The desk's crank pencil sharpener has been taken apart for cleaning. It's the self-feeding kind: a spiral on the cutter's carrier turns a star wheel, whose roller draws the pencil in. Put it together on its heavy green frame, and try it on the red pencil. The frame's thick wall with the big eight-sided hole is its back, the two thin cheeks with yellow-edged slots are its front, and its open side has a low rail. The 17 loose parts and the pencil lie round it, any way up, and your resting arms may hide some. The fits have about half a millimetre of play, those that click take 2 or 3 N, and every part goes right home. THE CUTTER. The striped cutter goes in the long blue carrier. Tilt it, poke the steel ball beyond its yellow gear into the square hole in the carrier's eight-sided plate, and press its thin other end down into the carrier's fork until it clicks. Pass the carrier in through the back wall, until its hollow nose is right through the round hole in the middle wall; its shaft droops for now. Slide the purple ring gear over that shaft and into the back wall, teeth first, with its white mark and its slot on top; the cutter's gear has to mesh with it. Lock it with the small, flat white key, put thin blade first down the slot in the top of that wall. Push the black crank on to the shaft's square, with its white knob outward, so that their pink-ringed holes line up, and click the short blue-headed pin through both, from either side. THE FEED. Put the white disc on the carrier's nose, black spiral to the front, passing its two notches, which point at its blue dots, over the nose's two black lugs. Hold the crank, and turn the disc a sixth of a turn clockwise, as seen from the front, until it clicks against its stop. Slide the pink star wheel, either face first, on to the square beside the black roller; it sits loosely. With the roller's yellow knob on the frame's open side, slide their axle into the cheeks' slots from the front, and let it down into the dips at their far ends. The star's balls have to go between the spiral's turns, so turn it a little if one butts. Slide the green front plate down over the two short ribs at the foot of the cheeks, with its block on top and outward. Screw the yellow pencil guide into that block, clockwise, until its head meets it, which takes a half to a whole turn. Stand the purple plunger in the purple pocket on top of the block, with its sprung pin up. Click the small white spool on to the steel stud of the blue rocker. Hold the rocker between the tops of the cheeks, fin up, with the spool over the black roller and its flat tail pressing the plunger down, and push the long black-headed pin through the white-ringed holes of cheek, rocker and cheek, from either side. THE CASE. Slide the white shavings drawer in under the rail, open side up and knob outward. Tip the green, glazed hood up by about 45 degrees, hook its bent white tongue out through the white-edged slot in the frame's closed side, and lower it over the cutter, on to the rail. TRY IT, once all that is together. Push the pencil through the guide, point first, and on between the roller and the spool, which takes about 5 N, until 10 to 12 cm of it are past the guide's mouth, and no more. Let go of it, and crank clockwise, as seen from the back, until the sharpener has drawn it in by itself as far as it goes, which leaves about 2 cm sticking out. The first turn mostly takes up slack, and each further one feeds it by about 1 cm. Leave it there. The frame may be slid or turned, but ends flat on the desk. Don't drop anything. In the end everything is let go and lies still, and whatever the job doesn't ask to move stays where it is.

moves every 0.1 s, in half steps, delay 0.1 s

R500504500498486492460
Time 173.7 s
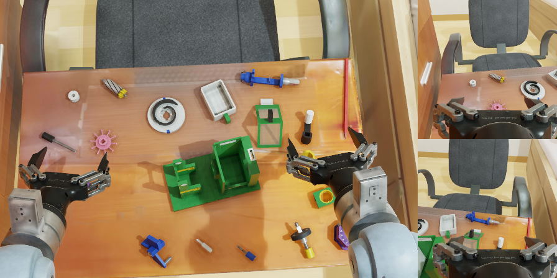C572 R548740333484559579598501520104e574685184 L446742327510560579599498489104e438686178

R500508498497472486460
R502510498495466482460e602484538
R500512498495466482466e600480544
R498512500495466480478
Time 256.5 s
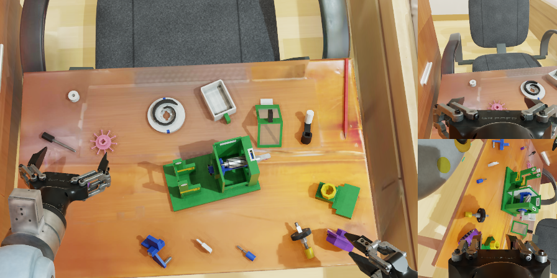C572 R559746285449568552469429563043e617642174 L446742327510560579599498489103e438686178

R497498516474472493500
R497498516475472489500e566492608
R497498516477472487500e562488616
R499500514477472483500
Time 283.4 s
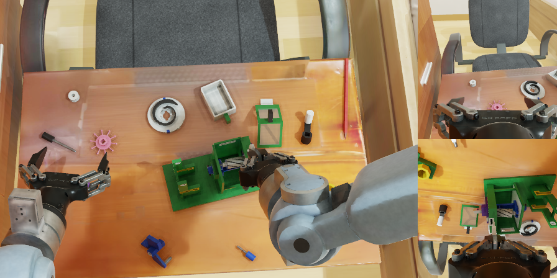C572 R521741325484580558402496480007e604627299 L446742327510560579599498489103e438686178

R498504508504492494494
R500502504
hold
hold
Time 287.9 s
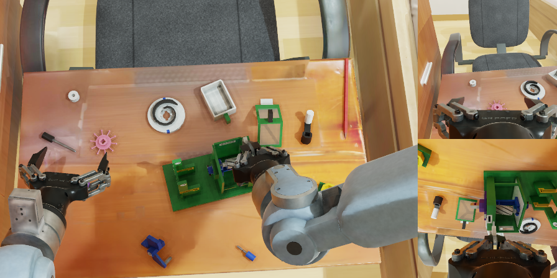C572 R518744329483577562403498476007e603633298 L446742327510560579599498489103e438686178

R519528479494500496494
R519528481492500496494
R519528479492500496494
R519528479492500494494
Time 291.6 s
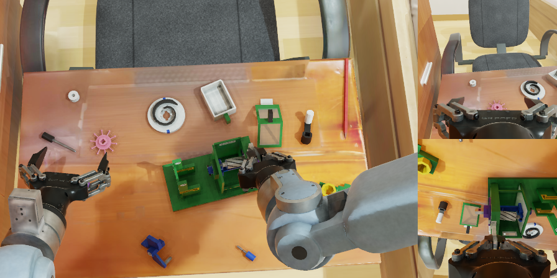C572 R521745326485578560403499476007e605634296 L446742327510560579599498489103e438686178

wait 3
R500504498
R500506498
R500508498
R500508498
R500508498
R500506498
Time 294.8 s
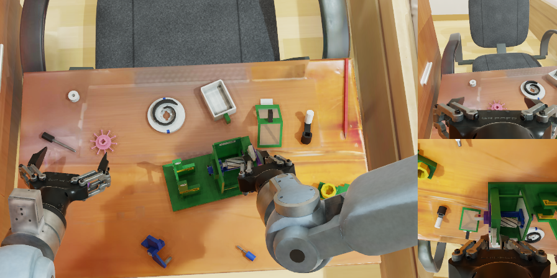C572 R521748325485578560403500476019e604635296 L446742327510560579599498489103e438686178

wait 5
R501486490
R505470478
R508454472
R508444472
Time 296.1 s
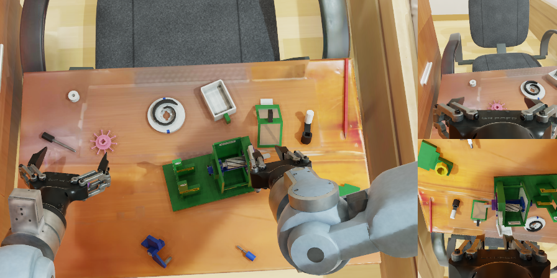C572 R527732323490581558401500484033e612627292 L446742327510560579599498489103e438686178

R552492533492522500500
R556498537492522500500
R564502540490526499500
R560504537492524498500
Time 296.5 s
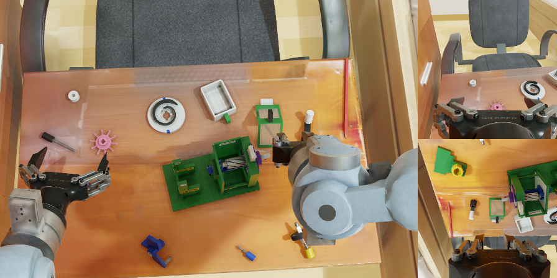C572 R536730328498584554400499498035e618623287 L446742327510560579599498489103e438686178

R544526533494518500500
R539552526494516500500e502528492
R541562520494516498500e498534494
R525568511496508500500
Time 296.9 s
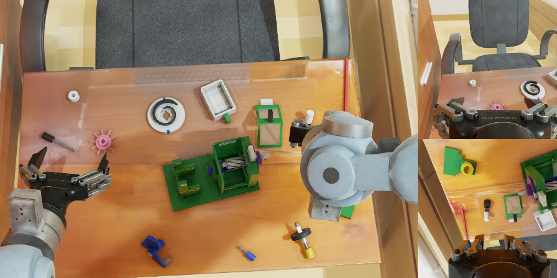C572 R547736334506587549401500513035e619625285 L446742327510560579599498489103e438686178

R508572504
R506574498
R506550498
R506540498
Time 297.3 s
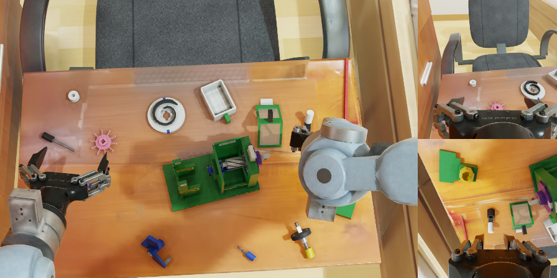C572 R549749335507588548401499515035e617631286 L446742327510560579599498489103e438686178

R502538500
R502540496
R504532500
R502526500
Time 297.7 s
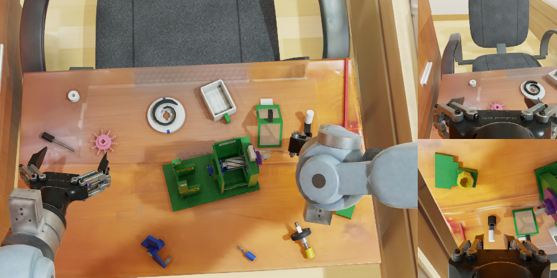C572 R549756335507588548401499515035e615635287 L446742327510560579599498489103e438686178

R502520500e496520496
R502518498e498518494
R504518498
R504518500
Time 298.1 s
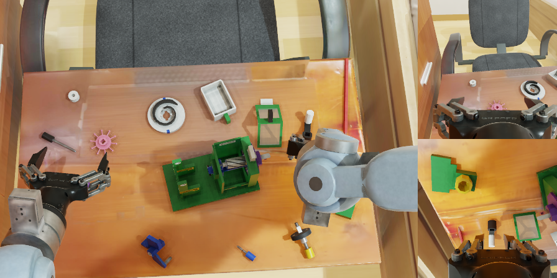C572 R549760335507588548401500515035e614638287 L446742327510560579599498489103e438686178

R500516500
R500510500
R500506500
R500502500
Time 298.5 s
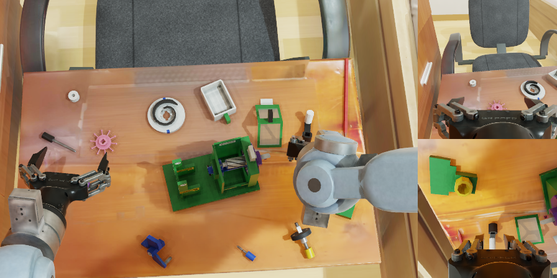C572 R549762335507588548401500516035e613639287 L446742327510560579599498489103e438686178

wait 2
R501522510
R505542520
R509546523
R509540523
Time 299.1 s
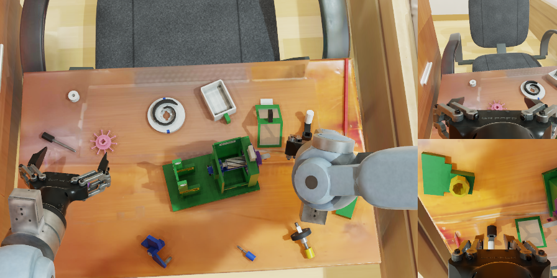C572 R549766337506588548401499515035e612641287 L446742327510560579599498489103e438686178

R505526516
R505518510
R502508504500502498474
R500504500500500498474
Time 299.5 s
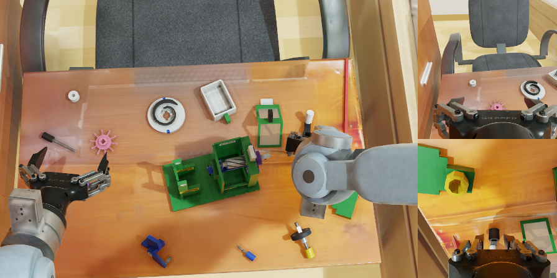C572 R550772340507588548401500516032e609644288 L446742327510560579599498489103e438686178

R498500500500500500481
R502500500500500500491
R502502500500500500491
R502502500500500500491
R502484500
R502466500
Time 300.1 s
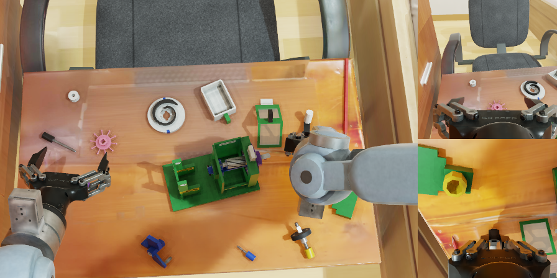C572 R550772340508588548401500516019e609644288 L446742327510560579599498489103e438686178

R500452500
R496452500
R496470500
R496488502e506502492
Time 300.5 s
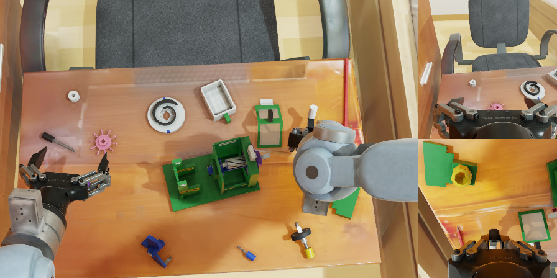C572 R550764340508587548401500516019e612640288 L446742327510560579599498489103e438686178

Re504506492
hold
hold
hold
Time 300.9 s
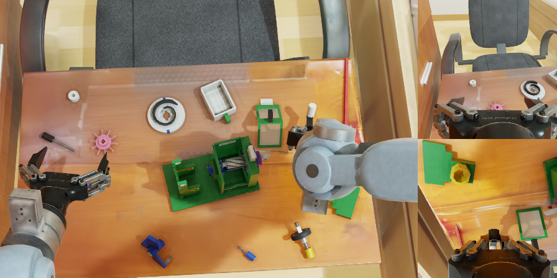C572 R550763341508588548401500516019e613640287 L446742327510560579599498489103e438686178

R496498494490512507490
R489498489481522517490
R484494497481524521490
R488496495481526521490
R488496495479526521490
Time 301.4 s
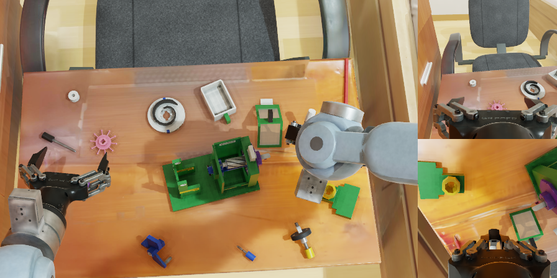C572 R547763338503594535405492530019e614640286 L446742327510560579599498489103e438686178

R488496497479526521490
R490496499481526519490
R490498495481526519490
R488498493479526521490
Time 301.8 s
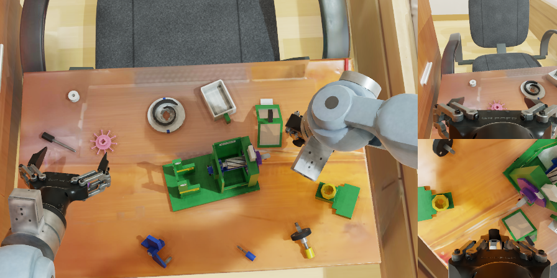C572 R544763335494598519414485549019e616640284 L446742327510560579599498489103e438686178

R490496495479526521490
R492496498479526519490
R492498498479526519490
R492500496479526519490e505518482
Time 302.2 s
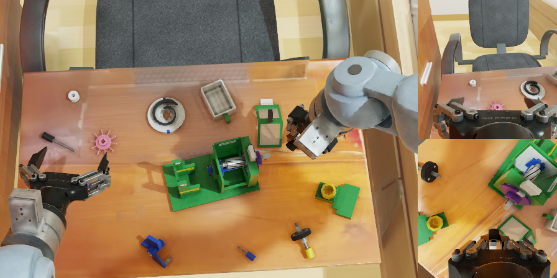C572 R541762333481598505427482566019e617641282 L446742327510560579599498489103e438686178

R494500496479526519490e507520480
R492500494479528519490
R492498494479528519490
R492500492479526519490
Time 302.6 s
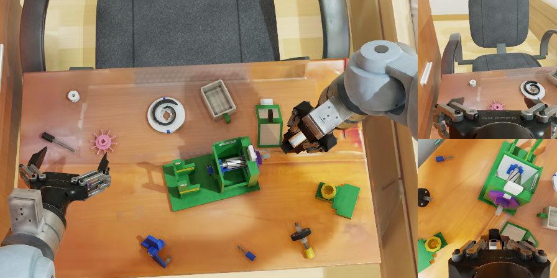C572 R538761331467594495444485581019e618644279 L446742327510560579599498489103e438686178

R494500494479526519490
R500502498487516511490
R502502498489514509490
R490498493483520515490
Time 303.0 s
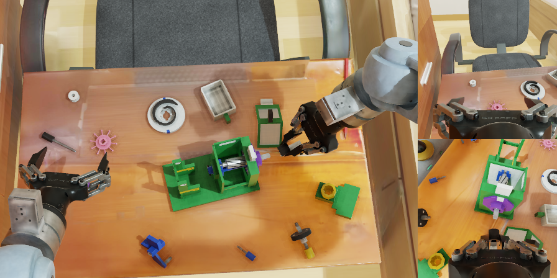C572 R536760329455589489458490590019e618647277 L446742327510560579599498489103e438686178

R496502496485516511490
R498504496487516511490
R488498493483520515490
R494502494485516511490
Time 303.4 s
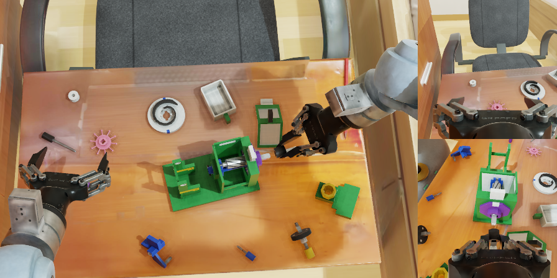C572 R534760327445582486470497595019e618649275 L446742327510560579599498489103e438686178

R500504500496506504490
hold
R496500502
R496498502
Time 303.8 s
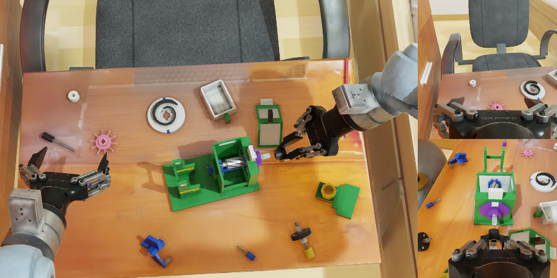C572 R534760327442580485475499597019e618650274 L446742327510560579599498489103e438686178

R496498502
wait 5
R496500498
R492500496498502498490
R492500496
R494500498
R496500500
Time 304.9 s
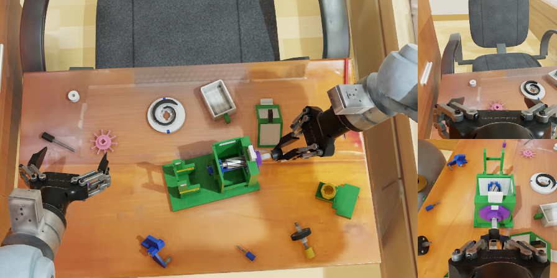C572 R532760327442580485475500597019e618650275 L446742327510560579599498489103e438686178

R496500500
R494500500
R494500498
R494500498
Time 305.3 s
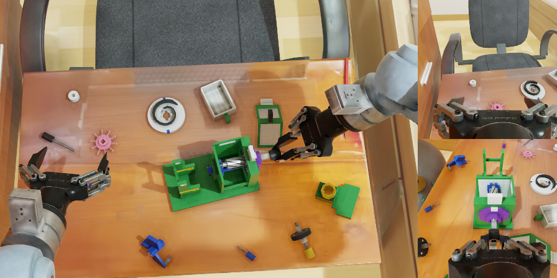C572 R532760327442580485475500597019e618650275 L446742327510560579599498489103e438686178

R494500498
R494502498
R492502496
R490502495
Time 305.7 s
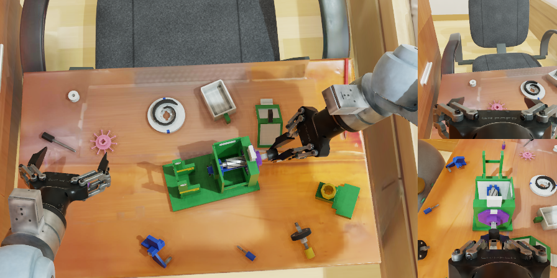C572 R530760326442580486476500597019e618650275 L446742327510560579599498489103e438686178

R490500495
R490500495
R492502496
R492502496
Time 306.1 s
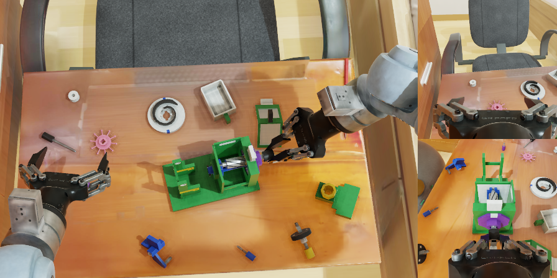C572 R528760326442580486476500597019e617651275 L446742327510560579599498489103e438686178

R492502496
R494502498
R498502498
hold
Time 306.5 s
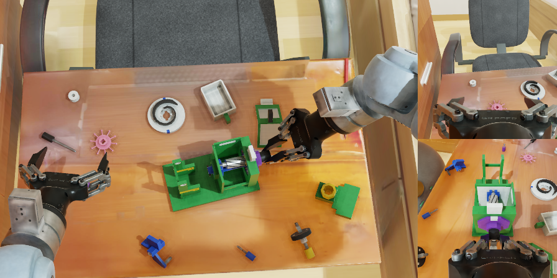C572 R527760326442580485476500597019e617651275 L446742327510560579599498489103e438686178

hold
hold
R500500498500500500514
R500500498500500500513
R500500498500500500510
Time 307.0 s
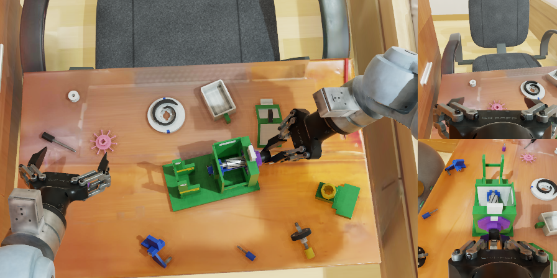C572 R527760325442580485475500597024e617651275 L446742327510560579599498489103e438686178

hold
hold
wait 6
R500482500
R502462500
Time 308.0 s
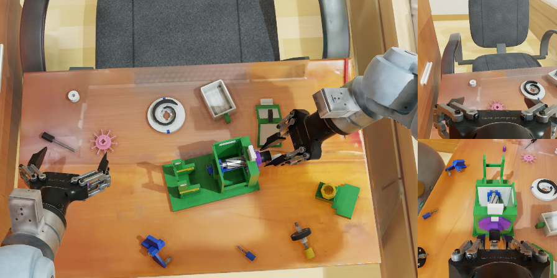C572 R527760325443580485476500597030e618650275 L446742327510560579599498489103e438686178

R506446492500504506500
R509444484499508510500
R522458461497516516500
R527468445495522522500
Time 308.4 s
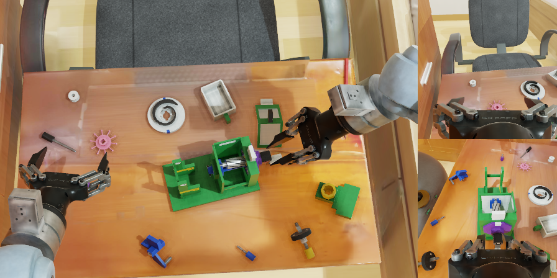C572 R529750323438577488481500598030e623646270 L446742327510560579599498489103e438686178

R527484451495518516500
R517484451495520514500
R509472444493526518500
R515484449493518512500
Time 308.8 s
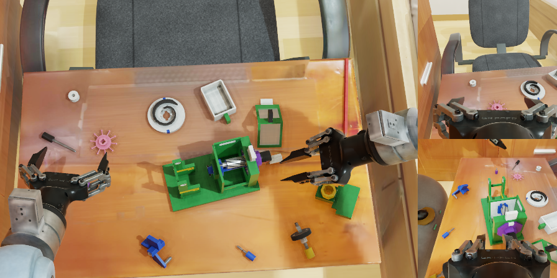C572 R534746314428569497497502600030e632641257 L446742327510560579599498489103e438686178

R497486448490520505500
R481478443486528503500
R470484428482530495500
R456488433481528489500
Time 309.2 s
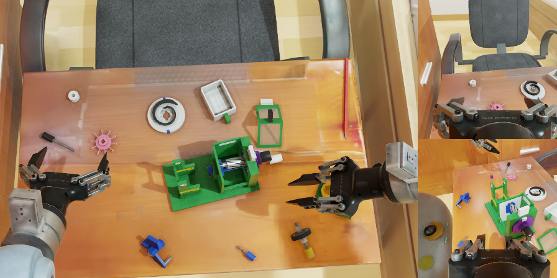C572 R535743304427568506517510598030e637635248 L446742327510560579599498489103e438686178

R445490439481524485500
R451498447483522479500e497516490
R456508456485518475500e490534501
R456512462487516473500
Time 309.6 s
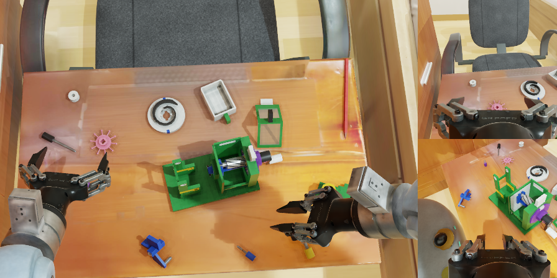C572 R528745293440579509538518591030e637635246 L446742327510560579599498489103e438686178

R468520470488514471500
R471524472490510469500
R479530479492508467500
R483532483492504465500
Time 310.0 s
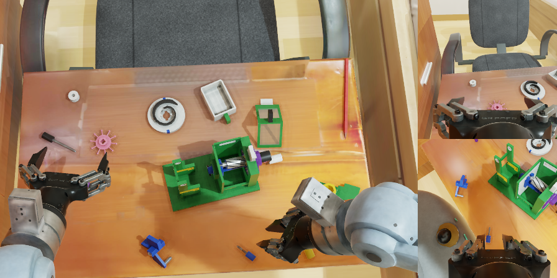C572 R523750287460592507552516584030e631644254 L446742327510560579599498489103e438686178

R494532492494502464500
R496530498496502470500
R498526500497502476500
R500516504499502488500e457494552
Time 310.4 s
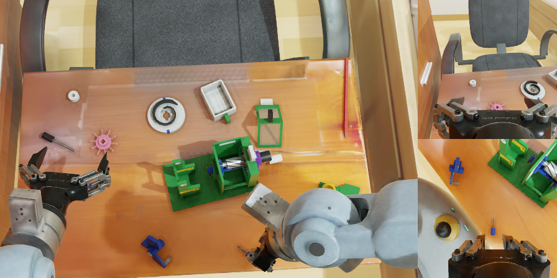C572 R522757283482598503558508581030e618643279 L446742327510560579599498489103e438686178

R496512504499500490500e461490546
R502514504499502488500
R494514502499502488500
R498514500499502486500e449492547
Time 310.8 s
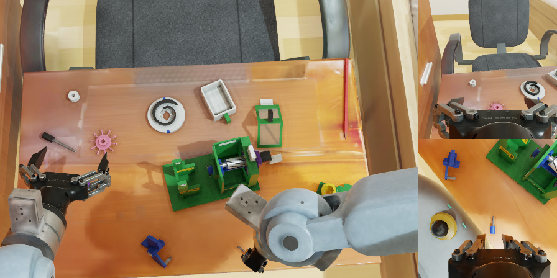C572 R522759282491600501560505580030e610644288 L446742327510560579599498489103e438686178

R494514500499502488500e441484555
R498512506501502488500
R502508506500502494500
R496504506e487492511
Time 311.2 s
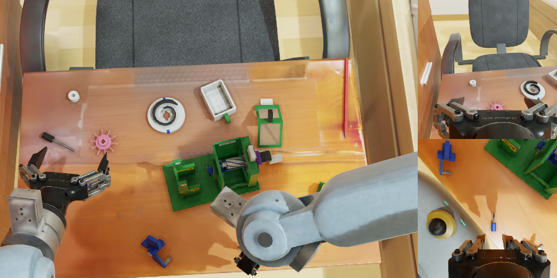C572 R521762281499600500561501579030e601643295 L446742327510560579599498489103e438686178

R500502504e491492510
R498500506
R496500504
R496500504
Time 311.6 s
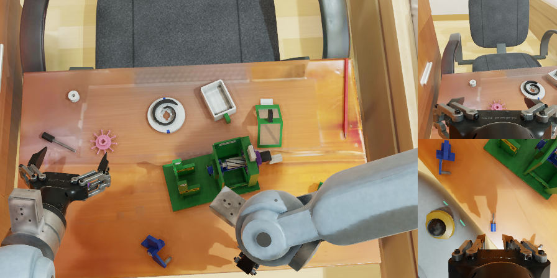C572 R521762282499600500561501579030e600642296 L446742327510560579599498489103e438686178

R498500504
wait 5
R500524500
R500546500
R504554494e463506520
R504546496e456494528
